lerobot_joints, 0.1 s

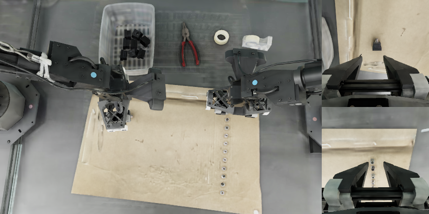R joints -2 5 39 -2 47 94, 15 -172 34, 3 -1 -100, -7 -100 1, 27. L joints 1 6 25 0 58 -6, 1 120 86, -1 -2 -100, -99 -11 1, 43. Camera -168 -18 788, 24 5 -97, 4 -100 -4
{"right_j1.pos": -2.5, "right_j2.pos": 4.5, "right_j3.pos": 39.1, "right_j4.pos": -2.2, "right_j5.pos": 47.0, "right_j6.pos": 93.6, "right_grip.pos": 42, "left_j1.pos": 0.5, "left_j2.pos": 6.0, "left_j3.pos": 24.9, "left_j4.pos": 0.1, "left_j5.pos": 58.1, "left_j6.pos": -5.9, "left_grip.pos": 67}

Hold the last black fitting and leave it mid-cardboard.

{"right_j1.pos": -2.5, "right_j2.pos": 0.1, "right_j3.pos": 36.4, "right_j4.pos": -2.0, "right_j5.pos": 52.9, "right_j6.pos": 93.3, "right_grip.pos": 43, "left_j1.pos": -1.7, "left_j2.pos": 8.6, "left_j3.pos": 27.1, "left_j4.pos": 0.7, "left_j5.pos": 53.9, "left_j6.pos": -9.2, "left_grip.pos": 68}
